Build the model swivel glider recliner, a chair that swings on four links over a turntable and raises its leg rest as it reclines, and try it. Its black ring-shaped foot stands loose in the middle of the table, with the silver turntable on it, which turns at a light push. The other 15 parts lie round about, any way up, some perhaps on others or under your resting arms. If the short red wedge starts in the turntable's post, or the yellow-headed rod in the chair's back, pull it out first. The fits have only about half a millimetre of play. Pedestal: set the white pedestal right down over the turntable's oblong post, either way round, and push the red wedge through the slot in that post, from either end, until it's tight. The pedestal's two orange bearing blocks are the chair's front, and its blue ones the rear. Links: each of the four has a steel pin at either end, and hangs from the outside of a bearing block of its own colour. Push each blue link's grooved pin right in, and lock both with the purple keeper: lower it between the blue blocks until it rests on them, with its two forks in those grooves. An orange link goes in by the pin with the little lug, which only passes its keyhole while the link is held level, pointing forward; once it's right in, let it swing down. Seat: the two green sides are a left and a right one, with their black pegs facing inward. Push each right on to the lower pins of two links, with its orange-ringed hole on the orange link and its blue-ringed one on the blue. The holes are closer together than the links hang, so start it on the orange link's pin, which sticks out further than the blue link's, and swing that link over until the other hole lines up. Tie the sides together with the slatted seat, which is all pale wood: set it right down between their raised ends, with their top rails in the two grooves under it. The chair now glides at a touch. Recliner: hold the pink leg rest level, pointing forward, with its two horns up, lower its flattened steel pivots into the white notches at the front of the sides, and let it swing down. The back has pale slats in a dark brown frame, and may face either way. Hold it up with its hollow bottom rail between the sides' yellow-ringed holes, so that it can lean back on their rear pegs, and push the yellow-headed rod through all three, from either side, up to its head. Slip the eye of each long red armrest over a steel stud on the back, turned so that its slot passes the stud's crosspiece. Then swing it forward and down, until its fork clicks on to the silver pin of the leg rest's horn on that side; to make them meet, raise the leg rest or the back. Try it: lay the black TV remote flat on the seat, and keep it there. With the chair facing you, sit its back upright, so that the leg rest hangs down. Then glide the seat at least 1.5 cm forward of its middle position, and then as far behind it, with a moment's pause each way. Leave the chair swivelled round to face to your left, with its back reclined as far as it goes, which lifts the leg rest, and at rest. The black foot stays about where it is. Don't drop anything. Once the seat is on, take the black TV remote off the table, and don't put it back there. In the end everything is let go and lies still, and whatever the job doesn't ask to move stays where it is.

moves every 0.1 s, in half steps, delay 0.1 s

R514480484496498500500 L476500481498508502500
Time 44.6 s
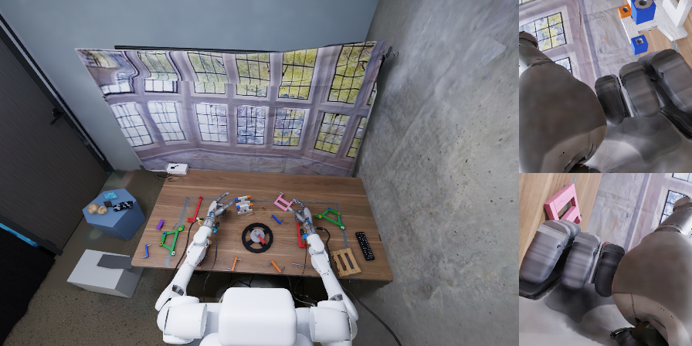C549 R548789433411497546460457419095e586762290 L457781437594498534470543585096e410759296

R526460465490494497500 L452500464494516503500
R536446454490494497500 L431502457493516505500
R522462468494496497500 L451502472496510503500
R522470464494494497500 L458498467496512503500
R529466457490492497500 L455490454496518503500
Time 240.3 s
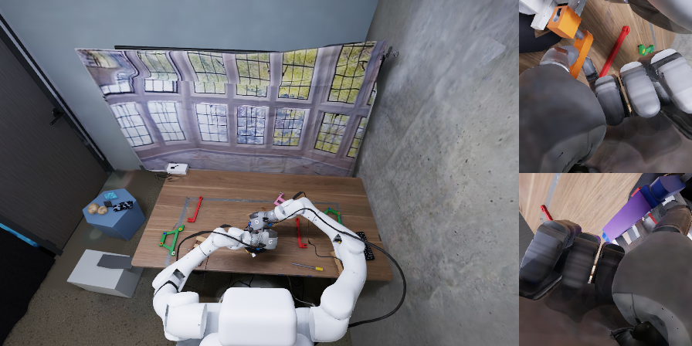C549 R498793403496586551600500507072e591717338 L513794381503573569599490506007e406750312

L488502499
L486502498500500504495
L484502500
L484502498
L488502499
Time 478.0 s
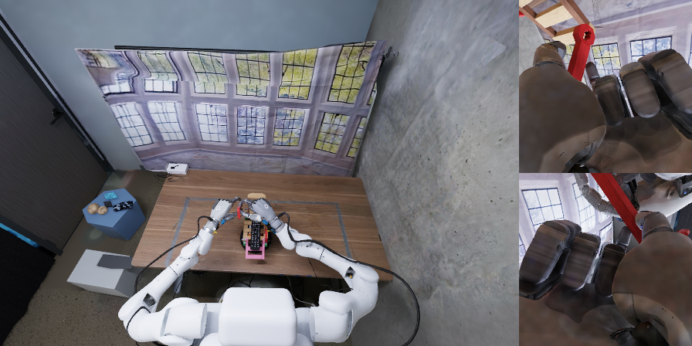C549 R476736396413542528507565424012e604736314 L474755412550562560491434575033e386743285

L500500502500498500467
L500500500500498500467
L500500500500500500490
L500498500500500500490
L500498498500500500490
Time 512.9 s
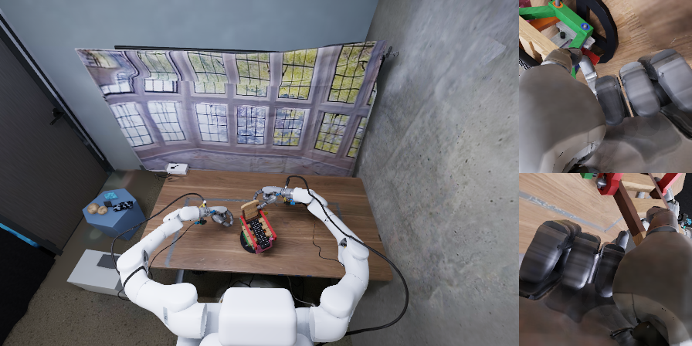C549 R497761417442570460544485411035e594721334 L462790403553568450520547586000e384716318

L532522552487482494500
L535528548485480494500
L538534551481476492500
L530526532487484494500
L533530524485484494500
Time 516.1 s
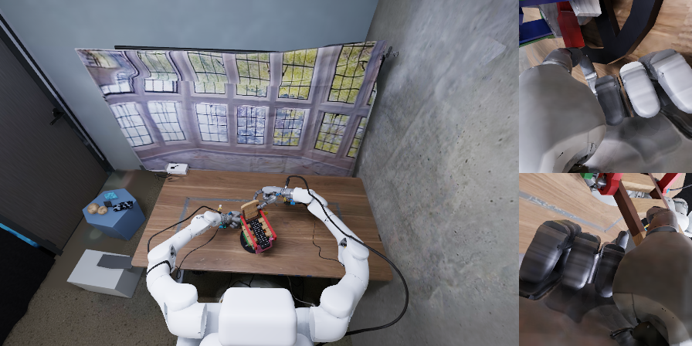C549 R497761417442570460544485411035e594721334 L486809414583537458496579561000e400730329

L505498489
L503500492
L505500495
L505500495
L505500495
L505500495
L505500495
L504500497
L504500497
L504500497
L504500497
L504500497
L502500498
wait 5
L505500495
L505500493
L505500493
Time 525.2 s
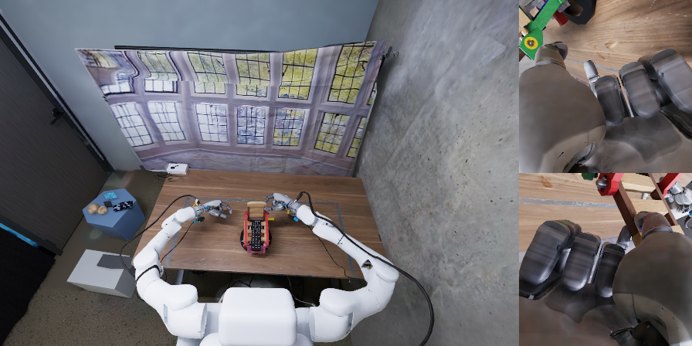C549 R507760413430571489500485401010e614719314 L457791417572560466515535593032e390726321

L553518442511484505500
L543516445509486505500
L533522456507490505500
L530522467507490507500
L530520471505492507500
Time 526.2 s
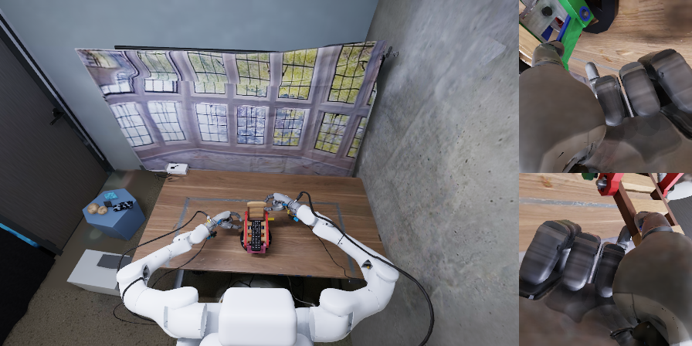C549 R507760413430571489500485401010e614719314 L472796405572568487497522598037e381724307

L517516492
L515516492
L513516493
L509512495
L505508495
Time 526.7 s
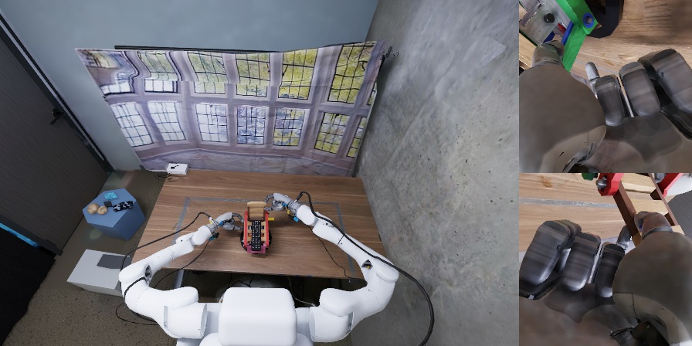C549 R507760413430571489500485401010e614719314 L475798405572568486498522598037e382725308

L503506494
L503506494
L502506496
L502506496
L502504496
L502504498
hold
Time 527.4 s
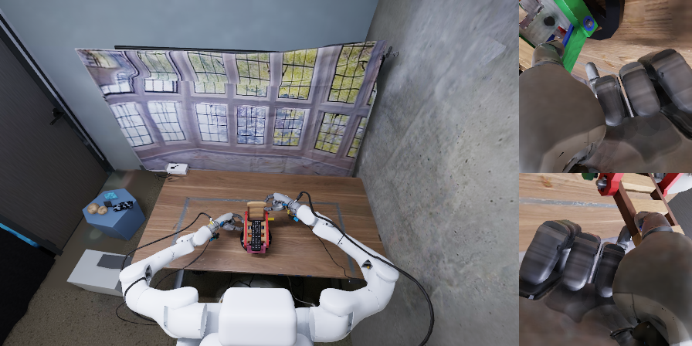C549 R507760413430571489500485401010e614719314 L475798404572568486498522598037e383726308

hold
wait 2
L508508499
L514516498
L519516496
L514514498498502500500
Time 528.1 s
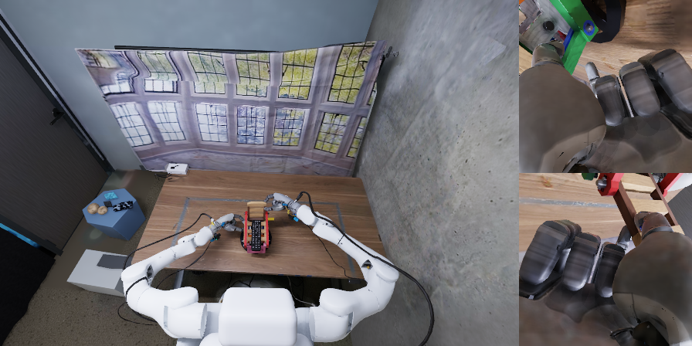C549 R507760413430571489500485401010e614719314 L477800404572568486498522597037e383727309

L510508499
L508508499
L512506499
L512508499
L510508499
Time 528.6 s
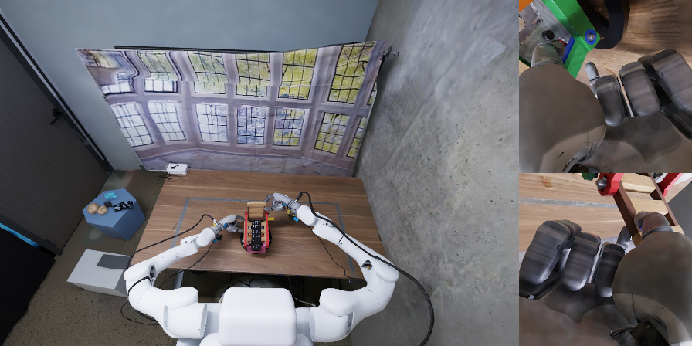C549 R507760413430571489500485401010e614719314 L480803403572568485499523597037e385729310

L506504499
hold
L500500500500500500461
L500498500500500500461
L502498500500500500488
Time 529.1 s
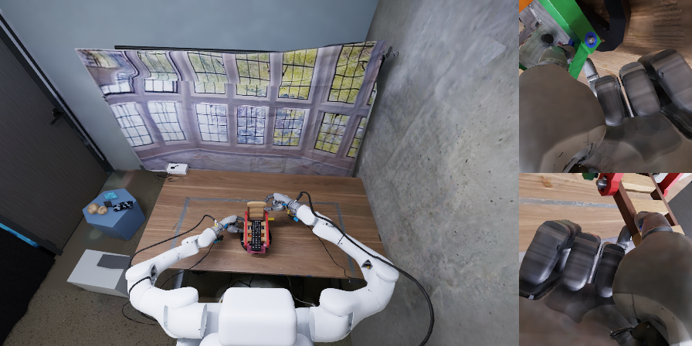C549 R507760413430571489500485401010e614719314 L480804403572568485499523597014e385730310

L500498500500500500488
L500498500500500500488
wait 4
R497498496502502498493 L500498498502500498490
R495496489 L500498496
R496496483504502498493 L501498492504500498490
R498496482 L501496490506500499490
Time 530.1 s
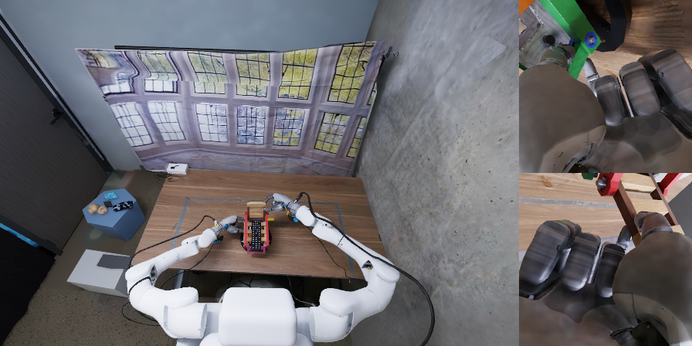C549 R507760412430571491499486401010e615718313 L480804403572568486499522597014e385730310

R499494478506500499493 L502496486506500499490
R501494478506498501493 L500496486
R500496484 L499496490504500498490
R500496486504500500493 L501496492
R500496486 L501496492504500500490
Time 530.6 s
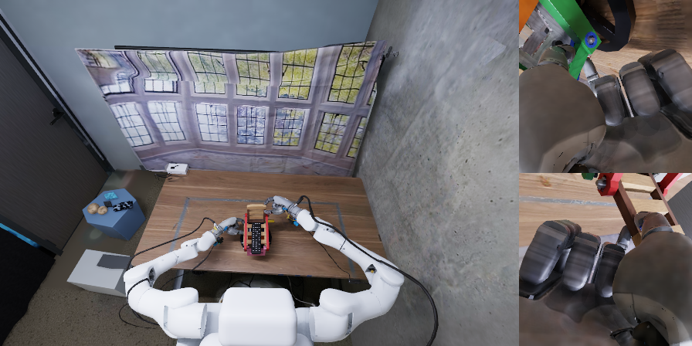C549 R507758407430571494499491400010e617717309 L481803400572568489499518598014e384729308

R500496486504500498493 L499496492506500501490
R497496488 L499496494
R499498488504500500493 L501496494
R501498492 L500498496
R500500496
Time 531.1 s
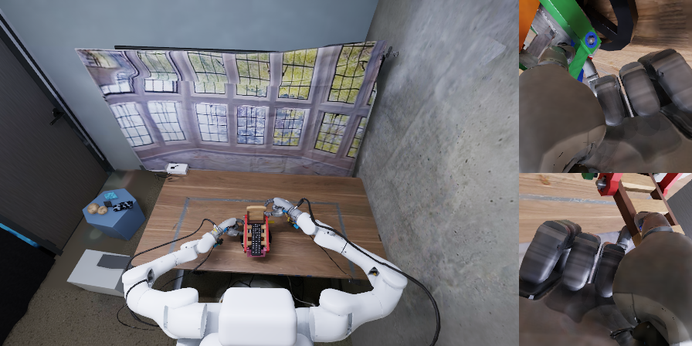C549 R507758405430572496498493400010e618716308 L481802399572569490499516599014e384729307

hold
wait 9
R499502506498500500493 L500500502
R501506512496500502493 L499502506496500500490
R500506520494500501493 L501504510494500499490
R501508526492500499493 L500506514492500501490
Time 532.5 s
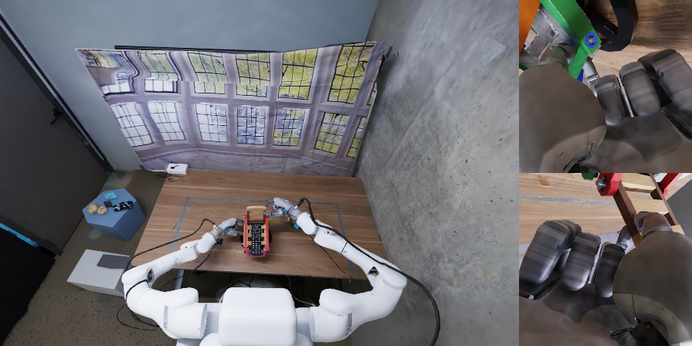C549 R507758406430571495499492400010e617717309 L481803399573568489499518598014e384729307

R500508530492500499493 L500508518492500501490
R500510532492502501493 L500506520492500501490
R500508532492502501493 L500506520492500501490
R500508530492500499493 L500504520492500499490
R500508530492500499493 L502504520492498499490
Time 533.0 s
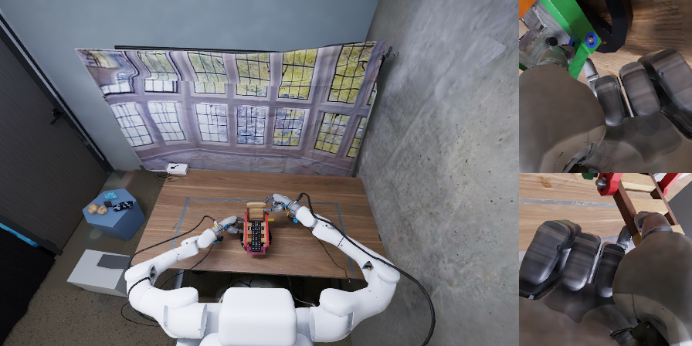C549 R507760412430571490499486401010e614719313 L480804402572567484499524597014e385730310

R500506532494502499493 L500504520492498501490
R500506532494502499493 L500502520492500501490
R500506530492500499493 L502500520492500499490
R500504530492500499493 L502500520492500499490
R501504528492502499493 L500500520494500501490
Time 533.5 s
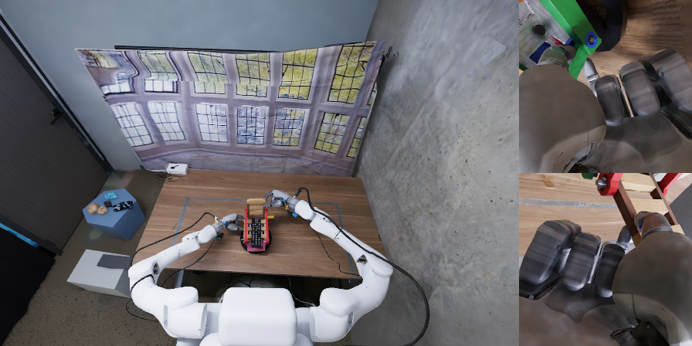C549 R507761419430571486500480402010e611720319 L480805406573566480499531595014e387730313

R501502522 L500498516496500502490
R502502518496500500493 L501498512496498500490
R500502518496500500493 L501498512494498499490
R502502518496502500493 L501498512
R500502514 L501498512
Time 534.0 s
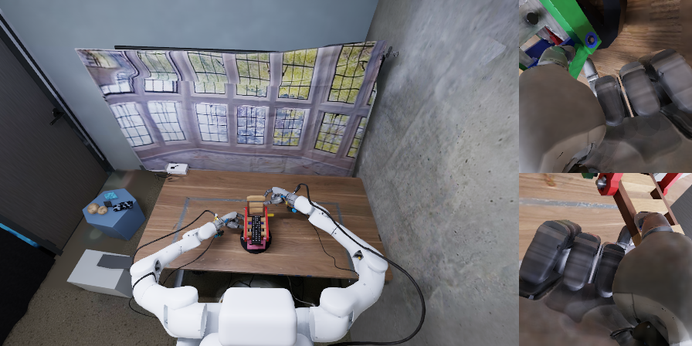C549 R507762423431570483499476403010e608720323 L480805409573565477498535594014e388730315

R501502512496500500493 L501498510496500500490
R500502514 L501498510
R501500510 L501498508
R501500506 L501498506
L502498504
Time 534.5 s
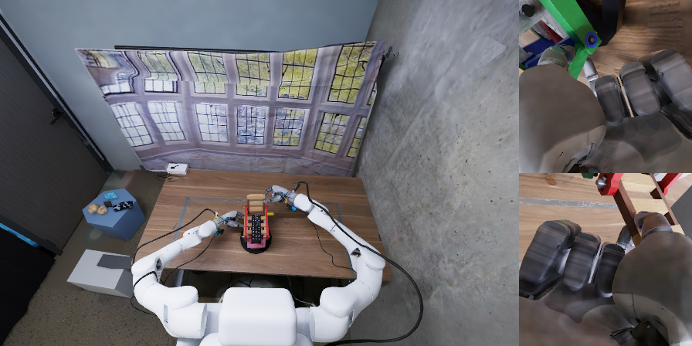C549 R507762426431570482499474403010e606720325 L480805410573564476499537593014e389730316

hold
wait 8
R501500494500502502493 L500498498
R501498490 L500498496
R502498482504502502493 L501500490504500500490
R501498478506500501493 L500500486506502501490
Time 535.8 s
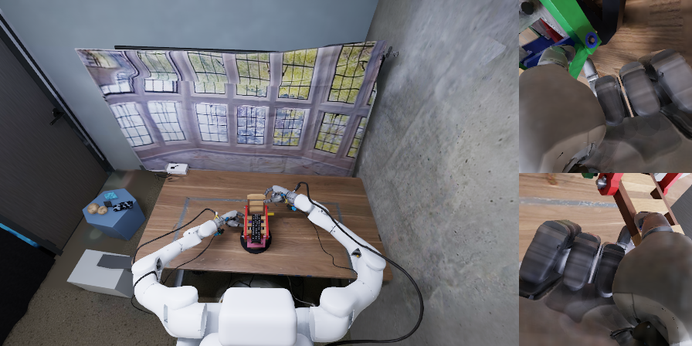C549 R507762425430570483498475403010e607720324 L480804411573565476498536593013e389730316

R499498472506498501493 L500502480508502501490
R500496470508498501493 L500502480508500499490
R500496470508500501493 L501502478506500499490
R499498472 L500502480504502500490
R499498478504500500493 L500500484504502500490
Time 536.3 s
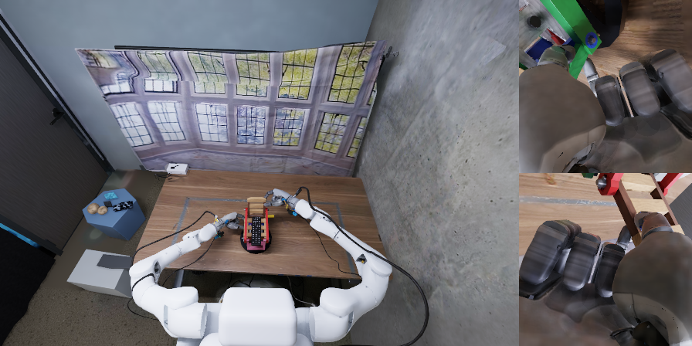C549 R507761419430571488498481402010e611719319 L481804407572566480498530595013e387730313

R498498482 L500500486
R498498482504498500493 L500500486504500500490
R498496482 L500500486
R500498484504500500493 L500500486504502500490
R500498486 L499500488
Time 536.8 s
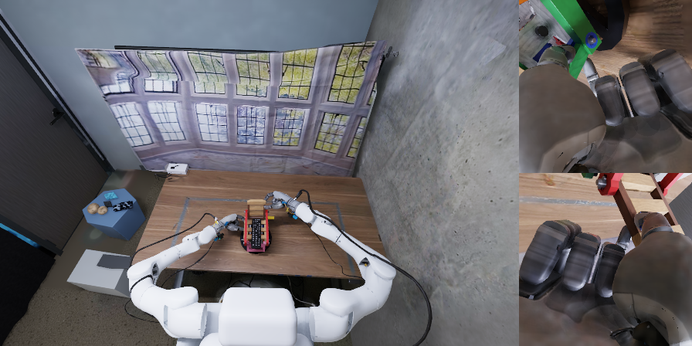C549 R507760416430571490498484401010e613719316 L480804405572567482498527596013e386730312

R499498490 L501500490
R499498494 L501500494
R498500496 L501500494
L501500494
L500500496
hold
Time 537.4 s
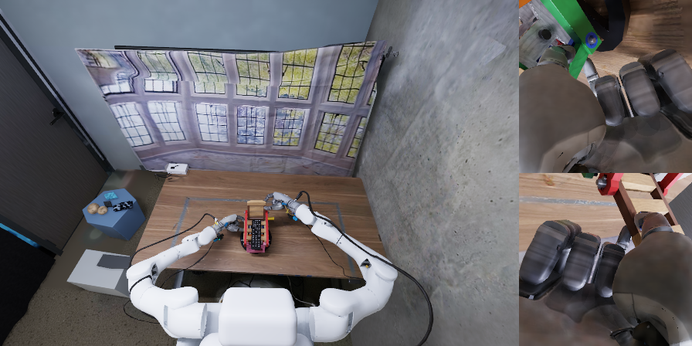C549 R507760415430571491498485401010e614719315 L480804404572567482499527596013e386729311

hold
L500500498500500498528
L500500498500500498528
L500500500500500500521
L496506502
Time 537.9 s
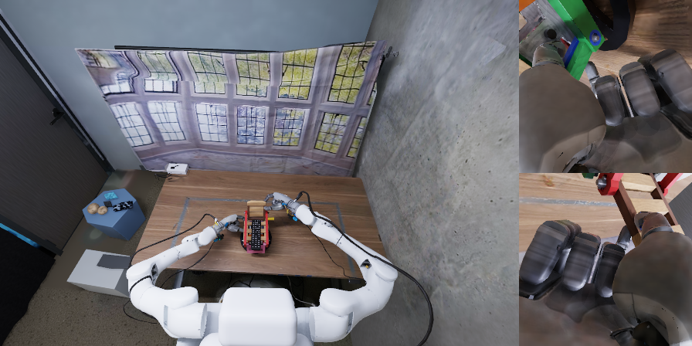C549 R507760414430571491498485401010e614719315 L481803404573567482500526597035e386729311

L496504500
L498502502
hold
L479484506
L459464509
L440450511498498496500
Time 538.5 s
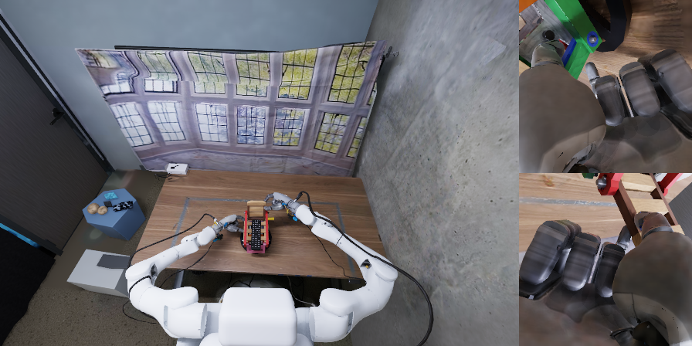C549 R507760414430571491498485401010e614719315 L478801404572567482499527596037e384728310

L437446507497498492500
L439454503497500494500
R502500500498502500493 L438458499495500493500
R504500500496506500493 L434458496495500491500
R504498500496508500493 L432462492495498491500
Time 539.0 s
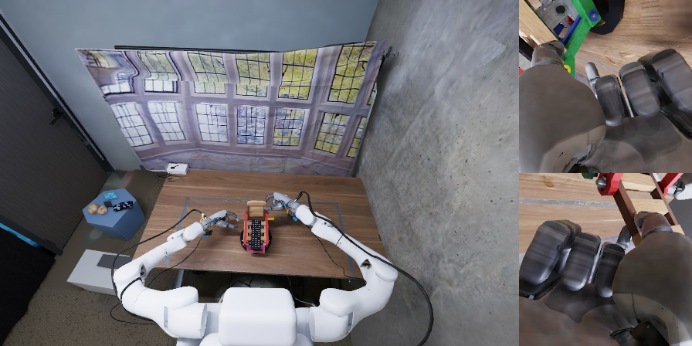C549 R508761414430571491496484401010e614719315 L464789403577560478503531595037e379720306

R508500503492510499493 L433462490493498493500
R510500503490512501493 L433462488493500493500
R511500505490512501493 L435462490495498493500
R514502504488514501493 L434462492495498491500
R516502504486516500493 L433460486493500491500
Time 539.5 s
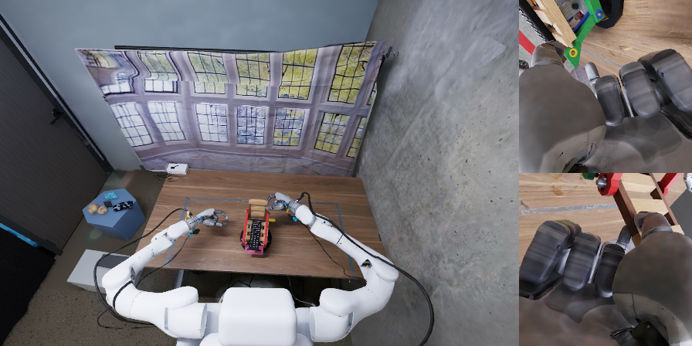C549 R510761415428569492486475404010e614718315 L450779400582552475506536593037e375714301

R516502504486514500493 L435464488493498491500
R516502502486514500493 L435462488495498491500
R518504502486516502493 L435462488495500491500
R518504502486516502493 L435466488493500493500
R518504500486514502493 L435464488493498493500
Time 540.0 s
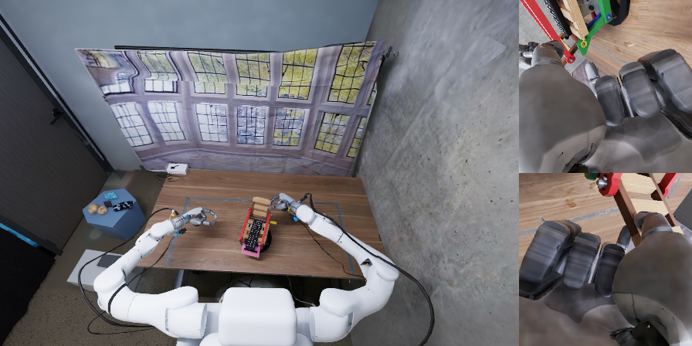C549 R514762416426567493475464410010e614717315 L437771397585544472509541591037e373710297

R520504500486516502493 L435458488495498491500e494490481
R520504498488516503493 L437460488495498491500e496494483
R525506497485518504493 L461484491
R529510495481520508493 L485504494
R531510492481522508493 L498504498
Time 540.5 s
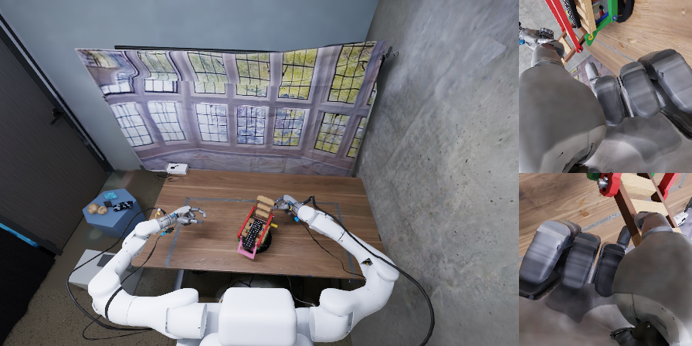C549 R519763415423563496464451421010e614717315 L425763394588537471511544589037e372707294

R533512490481524508493
R534512488481522508493
R532512488485520508493
R525510491489514505493
R521510490492512503493
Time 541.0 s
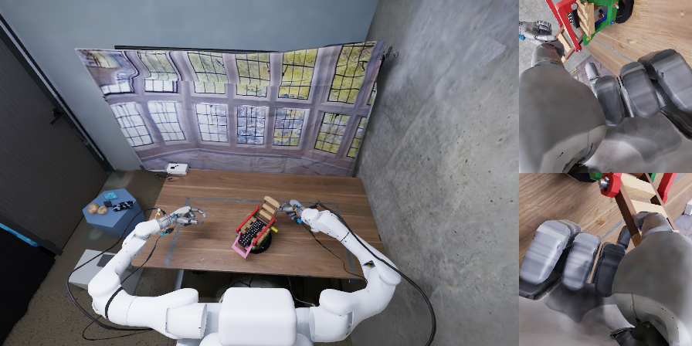C549 R526766412417556501456436437010e615718313 L425763394588537471511544589037e372707294

R517508490492510503493
R517508492492510503493
R517508492494508503493
R517508492494508503493
R517508490494510503493
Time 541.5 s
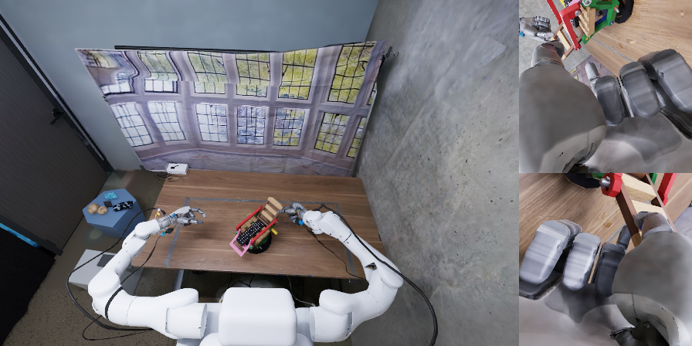C549 R529768410415553505454430446010e616718311 L425763394588537471511544589037e372707294

R511506493496506503493
R506504497
R502502498
R502502498498500498531
R502502498498500498531
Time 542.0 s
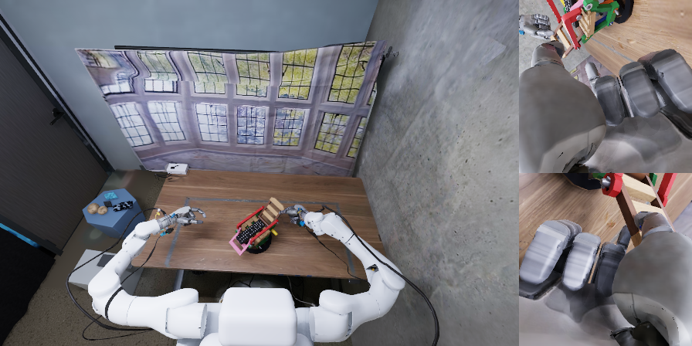C549 R530768409415552506453429448012e617718309 L425763394588537471511544589037e372707294

R500502500500500500522
R496500498
R496502498
hold
hold
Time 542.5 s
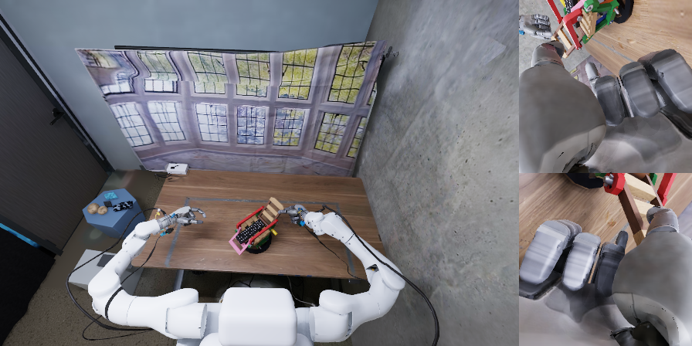C549 R530768409415552507453429448035e618716308 L425763394588537471511544589037e372707294

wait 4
R525480495
R547460492
R563442491507492495500
R560434487515482494500
R547448481519474492500
R533464480521470490500e518466450
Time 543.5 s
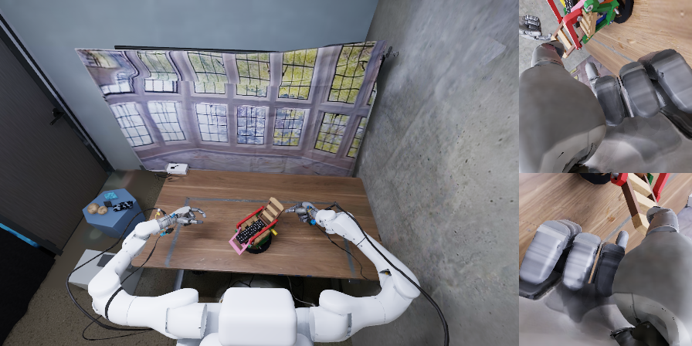C549 R542756406416554500458434438035e623708301 L425763394588537471511544589037e372707294

R515482478519468490500e511482461
R506486481519468490500
R496490485519466490500
R489494491519466492500
R481500494517468492500
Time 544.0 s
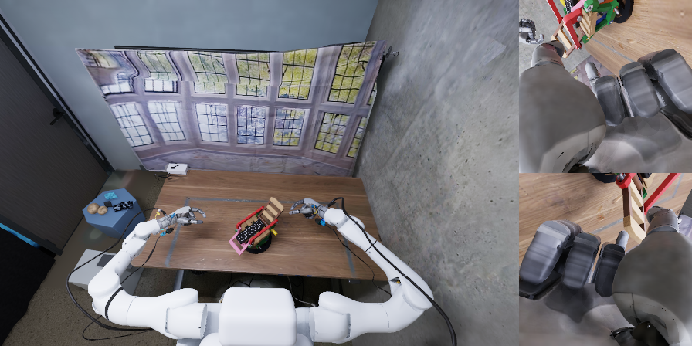C549 R542752402423563486475451416035e625704294 L425763394588537471511544589037e372707294

R478504497517470490500
R468502498519468492500e490544517
R466500500519466492500e487550521
R466500502519468494500
R465500504519468494500
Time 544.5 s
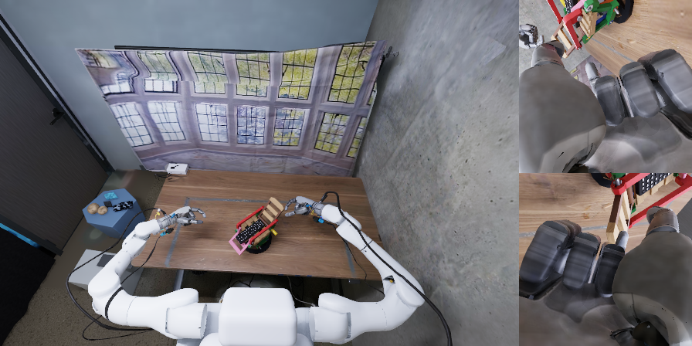C549 R535753401435572477497468405035e623712298 L425763394588537471511544589037e372707294

R461502503519466492500
R459502505519466492500
R455502507519468492500e469544543
R455504509519468492500e466540546
R448504510521466492500
